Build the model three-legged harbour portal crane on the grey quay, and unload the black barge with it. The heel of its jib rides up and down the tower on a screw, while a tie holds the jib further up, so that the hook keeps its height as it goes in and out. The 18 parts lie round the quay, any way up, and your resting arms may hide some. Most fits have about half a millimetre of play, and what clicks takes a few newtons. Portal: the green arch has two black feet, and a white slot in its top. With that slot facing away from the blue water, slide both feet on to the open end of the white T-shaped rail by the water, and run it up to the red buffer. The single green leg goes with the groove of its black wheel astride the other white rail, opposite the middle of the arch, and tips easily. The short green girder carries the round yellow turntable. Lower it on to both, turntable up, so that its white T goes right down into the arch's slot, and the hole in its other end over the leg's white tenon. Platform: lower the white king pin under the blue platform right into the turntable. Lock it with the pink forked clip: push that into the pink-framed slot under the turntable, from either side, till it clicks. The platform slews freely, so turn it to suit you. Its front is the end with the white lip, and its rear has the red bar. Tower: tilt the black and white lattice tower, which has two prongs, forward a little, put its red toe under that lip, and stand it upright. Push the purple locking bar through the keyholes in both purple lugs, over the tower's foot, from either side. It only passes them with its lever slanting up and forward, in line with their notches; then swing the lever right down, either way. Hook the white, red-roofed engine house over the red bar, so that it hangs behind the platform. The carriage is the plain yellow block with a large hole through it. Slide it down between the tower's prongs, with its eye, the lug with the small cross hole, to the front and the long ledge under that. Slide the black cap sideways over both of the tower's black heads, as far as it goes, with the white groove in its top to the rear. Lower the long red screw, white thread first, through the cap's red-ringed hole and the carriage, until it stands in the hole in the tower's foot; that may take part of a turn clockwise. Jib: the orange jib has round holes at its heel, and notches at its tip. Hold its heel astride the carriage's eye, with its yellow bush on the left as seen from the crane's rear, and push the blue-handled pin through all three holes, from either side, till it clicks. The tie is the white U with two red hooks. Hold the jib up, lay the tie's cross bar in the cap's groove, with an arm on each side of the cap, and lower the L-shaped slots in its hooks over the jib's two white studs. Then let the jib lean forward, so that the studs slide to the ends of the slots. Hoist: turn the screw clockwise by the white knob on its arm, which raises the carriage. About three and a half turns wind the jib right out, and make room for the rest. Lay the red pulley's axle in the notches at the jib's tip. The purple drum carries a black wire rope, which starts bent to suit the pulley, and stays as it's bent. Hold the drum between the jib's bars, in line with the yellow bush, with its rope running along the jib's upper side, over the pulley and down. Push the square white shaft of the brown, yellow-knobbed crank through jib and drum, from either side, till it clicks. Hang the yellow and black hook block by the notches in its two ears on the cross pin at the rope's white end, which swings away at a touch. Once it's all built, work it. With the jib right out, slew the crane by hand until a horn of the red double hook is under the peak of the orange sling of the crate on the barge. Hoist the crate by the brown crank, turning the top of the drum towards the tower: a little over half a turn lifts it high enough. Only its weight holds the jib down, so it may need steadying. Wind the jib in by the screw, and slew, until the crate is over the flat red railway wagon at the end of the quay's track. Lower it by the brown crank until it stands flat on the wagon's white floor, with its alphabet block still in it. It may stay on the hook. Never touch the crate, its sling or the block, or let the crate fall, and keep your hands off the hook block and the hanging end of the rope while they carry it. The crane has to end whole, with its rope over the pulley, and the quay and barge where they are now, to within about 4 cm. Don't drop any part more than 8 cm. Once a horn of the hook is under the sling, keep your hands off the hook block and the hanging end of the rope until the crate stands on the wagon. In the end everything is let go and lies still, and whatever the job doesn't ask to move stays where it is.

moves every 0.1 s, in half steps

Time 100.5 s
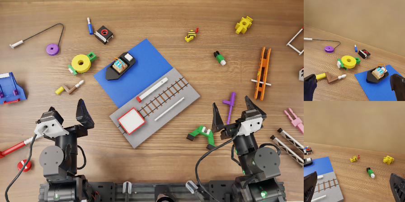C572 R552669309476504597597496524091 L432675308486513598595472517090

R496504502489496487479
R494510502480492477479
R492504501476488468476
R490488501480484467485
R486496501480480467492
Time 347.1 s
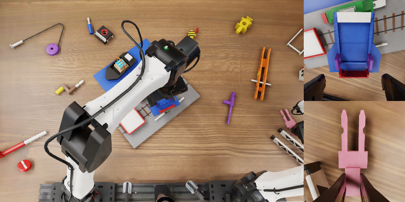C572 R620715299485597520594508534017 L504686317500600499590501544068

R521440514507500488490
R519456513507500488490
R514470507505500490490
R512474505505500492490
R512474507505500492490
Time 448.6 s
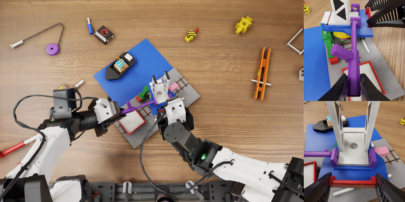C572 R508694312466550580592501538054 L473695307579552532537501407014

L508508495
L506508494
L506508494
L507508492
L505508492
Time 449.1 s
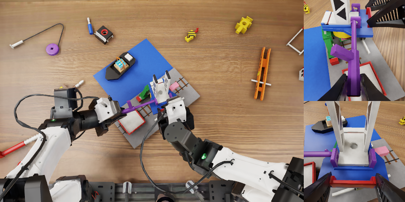C572 R508694312467550580593501538054 L474695307579552532537501407014

R498500498 L505508492
R496500498 L503508492
R496500496 L503508492
R496500498 L503508492
R496500498 L503508492
R496500498 L503508492
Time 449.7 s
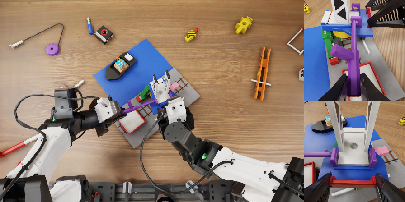C572 R508694312467550580593500538054 L474695307579552533537501407014

R496500498 L498504496
R496500498 L496500500500498500490
R496500498 L494500502
L492500499
L488500497
L488500497
L490500497
L492498499
L492498499
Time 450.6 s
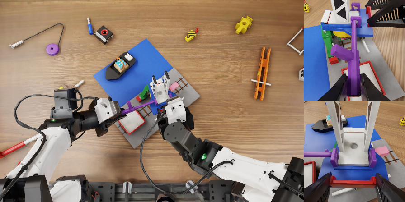C572 R508694312467550580592499539054 L473695307579552532537501407014

L492498499
L494498500
L494496502
L496496500
L498496502
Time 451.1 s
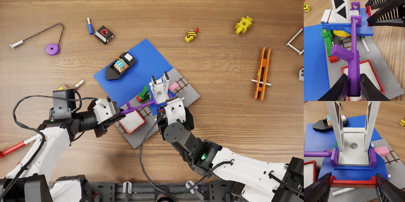C572 R508694312466550580592499539054 L473695306579552532538500407014

L500496502
L500496502
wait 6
L498500500
L496502496500502500490
L498502496
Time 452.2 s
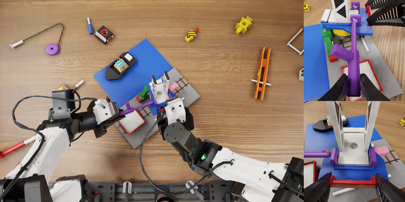C572 R508694312466550580592500539054 L472695306579552532538500407014

hold
hold
hold
L504500502
L508500503500502502490
L512500503
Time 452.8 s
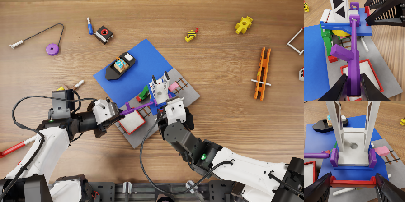C572 R508694312466550580592500539054 L472695306580552532537500407014

L512500505
L512502505
L510504505
L508504505
L506504502
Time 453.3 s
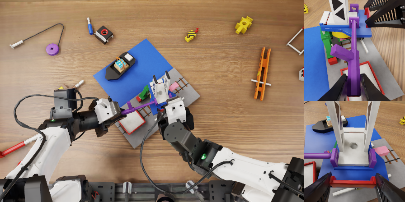C572 R508694312467550580592501538054 L473695307580552532537501407014

L506504500
L506504500
L506504500
L506504500
L504504498
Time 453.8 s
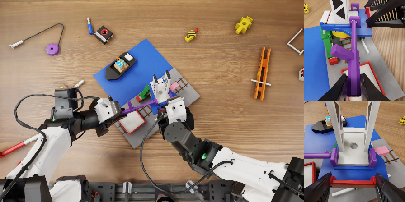C572 R508694312467550580593501538054 L474695307579552532537501407014

L504504498
L504502498
L504502498
L504502498
L504502496
L504502496
L504502496
L504502496
L504500498500504500490
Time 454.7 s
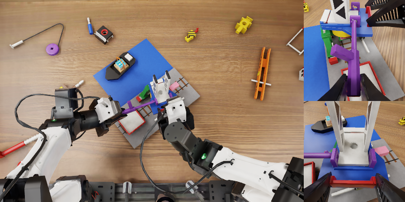C572 R508694312467550580593500538054 L474695307579553532537501407014

L504500500
L502498502
L502498506
L504498504508504505490
L506496500516504507490
L504496500516502505490
L500496496512500501490
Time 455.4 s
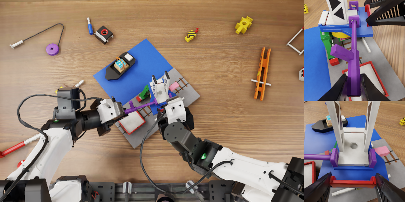C572 R508694312467550580592500539054 L475696307577554533535506407014

L496498496498500496490
L494500496487498491490
L496500498481498489490
R504500502 L498498502475500486490
R506500502 L496496502481500489490
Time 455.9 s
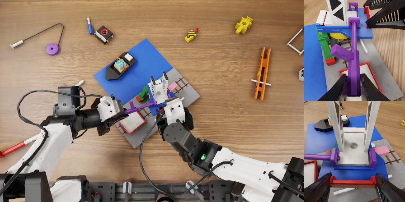C572 R507694311466550579592499540054 L475696307579554528535497406014

R506500502 L494496504491500491490
R506500502 L496496500504500498490
R506500502 L498496500514500503490
R506500502 L498496498514500503490
R506500502 L494496498510498501490
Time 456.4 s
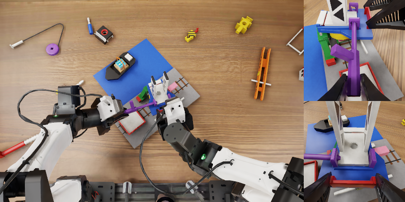C572 R507694311466550579592500540054 L475696307579554529535498406014

R506500502 L494498498
R506500502 L496498498
R506500502 L496498496
R504500502 L496498496
R504500502 L498498496
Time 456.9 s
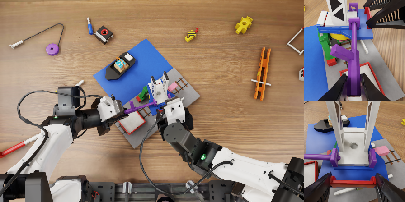C572 R507694311466550579592500540054 L475696307579554530535500406014

R504500502 L498498496
L498498498
hold
hold
hold
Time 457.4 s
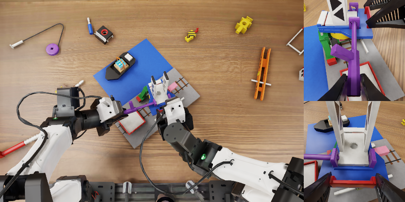C572 R507694311466550579592500540054 L475696307579553530535500406014

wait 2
L506500500500498498490
L508502501500496498490
L508502501
L506500500
L504498502
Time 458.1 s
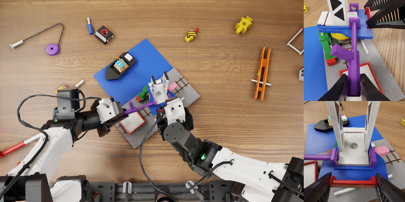C572 R507694311466550579592500540054 L475696307579552531537500407014

L504498504
L504498504
L504498504
L502498504
hold
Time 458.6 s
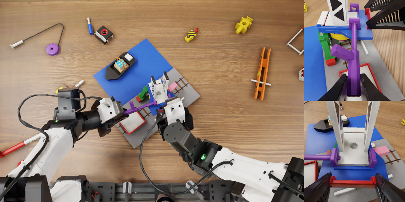C572 R507694311466550579592500540054 L475696307579552532537499407014

hold
hold
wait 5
L508500507
L517500509
L523500510
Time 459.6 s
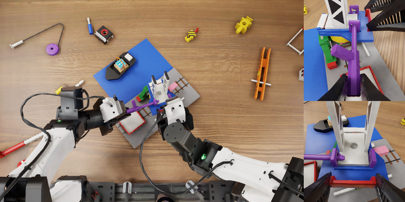C572 R508694312466550580592501539054 L477696308579553532536503407014

L524502508494496498490
L526504508492496495490
L526504508492496495490
L518504503492496495490
L514506503492496497490
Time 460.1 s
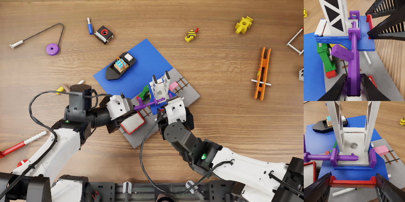C572 R508694312467550580592501538054 L482695310578553533537503407014

L516506503492498497490
L518506505494500498490
L516506505
L516504505
L516504505
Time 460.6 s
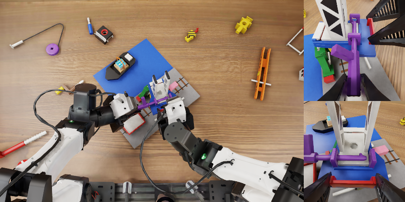C572 R508694312466550580592501538054 L485695311578552533538501408014

L516504507
L512504505
L508504505
L506504502
L506504504
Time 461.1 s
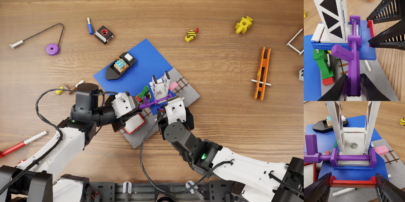C572 R508694312466550580592500538054 L486695311579552533539500408014

L506504504
L506504504
L504504502
hold
hold
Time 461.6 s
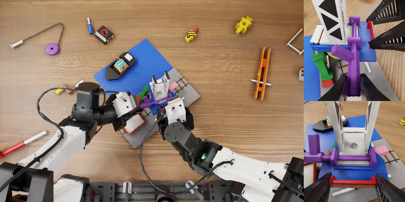C572 R508694312466550580592500539054 L486696311579552532538500407014

hold
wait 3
L504502502
L510500507
L514500507500500498490
L514500507
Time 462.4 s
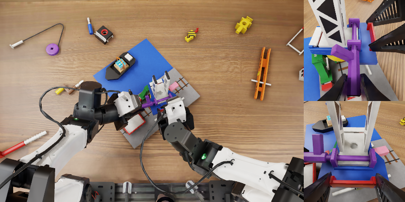C572 R508694312466550580592500539054 L488696312580552532537501407014

L512500505
L512498505
L508498505
hold
hold
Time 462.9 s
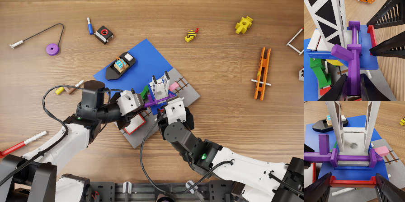C572 R508694312467550580592500539054 L490696313580552532537500407014

hold
L500498504496498498490
L498498504492498495490
L498498504484498493490
L496500504477498490490
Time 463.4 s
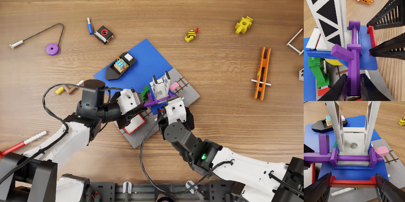C572 R508694312467550580592500538054 L490696313581551529537494407014

L496498504469498488490
L496498502467498486490
L496498502465498485490
L496498502465498485490
L496498502465498485490
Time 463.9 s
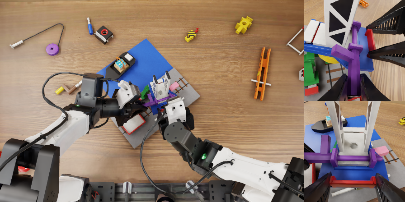C572 R508694312467550580593500538054 L490696313585549517535470411014

L496498502465496485490
L496498502465496485490
L496498502465498485490
L496498502463498485490
L496498502465498485490
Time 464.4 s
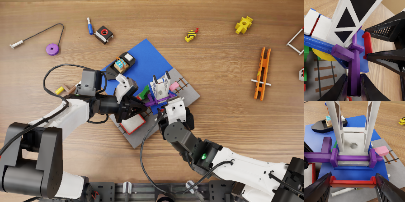C572 R508694312467550580593500538054 L490696312590544506531447421014

L496498502465496485490
L496498502465496485490
L496498502463496485490
L496498502463498485490
L496498502463498485490
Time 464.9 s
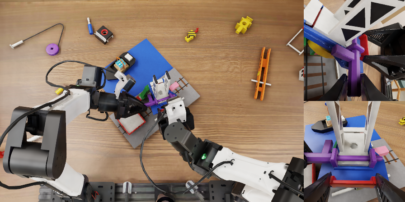C572 R508694312467550580593500538054 L490696312594535496525426438014

L496498502465498485490
L496498504467498486490
L496498504469498486490
L496500504471498486490
L496500504473498486490
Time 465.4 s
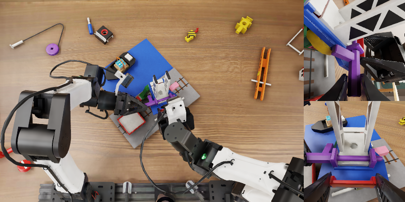C572 R508694312467550580592500538054 L490695312596525489518411458014

L496500504479498488490
L496500504485496491490
L494500502486496493490
R498502498 L494500502488496495490
R498502498 L494500502490496495490
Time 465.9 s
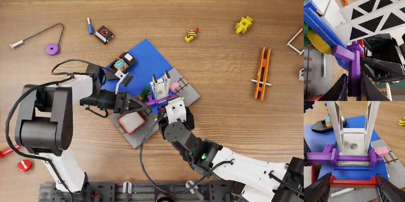C572 R509694312467550580593500538054 L490695312597522487516409462014

R498502496 L496500502490496495490
R498502496 L494500502490496495490
R498502498 L494500502490496495490
R498502498 L494500502490494495490
R498502496 L496500502490494495490
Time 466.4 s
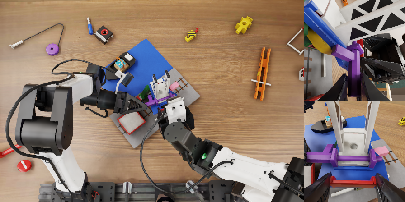C572 R509694312467550580593500538054 L491695312597522487516409462014

R498502496 L496500500488494495490
R496502496 L494500498488494495490
R496502496 L494500498488494495490
R496502496 L494500498488496495490
R496502496 L494500498488496495490
R496502496 L496500500494498498490
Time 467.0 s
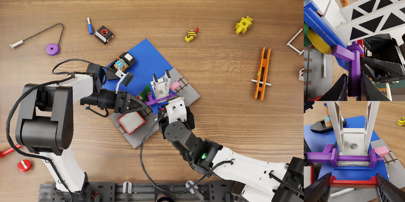C572 R509694312468550580593500538054 L491695312597522487516409462014

R496502496 L500500500500500500490
R496502496 L500500500500500500514
R496502496 L500500500500498500510
R496502496 L498500500498498500507
R506500502 L497502490492498499500
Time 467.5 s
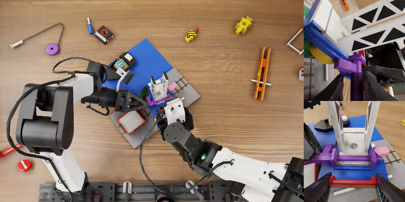C572 R507694311465550579592500540054 L491695314597522488516410460023

R506500502 L495500488494498500500
R506500502 L495500488494500500500
R506500502 L495500488
R506500502 L497502492
R506500502 L496502496
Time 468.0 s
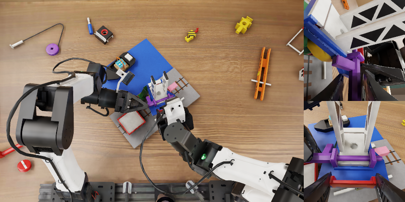C572 R507694311465550579592500540054 L491695313597522487516409462023

R506500502 L498502496
R506500502 L498502496
R506500502 L498502496
R506500502 L500502496
R506500502 L500502496
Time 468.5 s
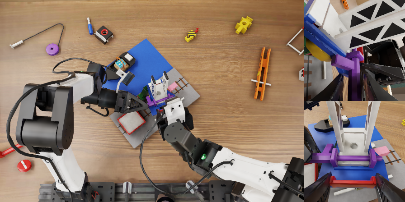C572 R507694311465550579592500540054 L491695313597522487515409461023

R504500502 L500502496
R504500502
R504500502
R504500502
R504500502
R504500502
R504500502 L488496503
R504500502 L476494504
